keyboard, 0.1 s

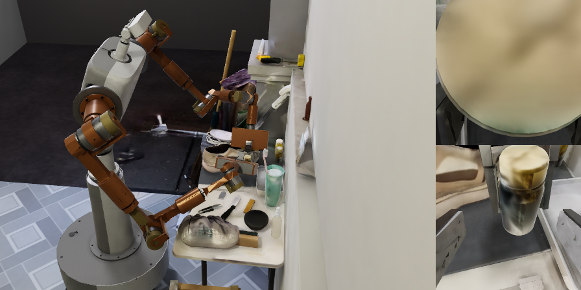R 104 1161 1553, 26 54 80, 95 0 -31, 50. L 128 1191 1600, -10 85 -52, -98 0 17, 34. Camera 1300, 0 56 83, 100 0 0

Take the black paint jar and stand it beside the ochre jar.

R> r1 s5 k1 x1 L> d7 r2 w4 q4 x34
